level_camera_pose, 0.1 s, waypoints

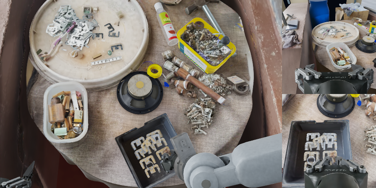R 82 994 221, -19 91 37, 90 0 44, 19. L -319 829 174, 15 57 81, 98 1 -19, 102. Camera 1024, 0 92 39, 100 0 0
R520749305481591537590500544019 L420707294515557581598501481102

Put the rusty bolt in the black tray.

R520748306481591537590501544031 L420709296
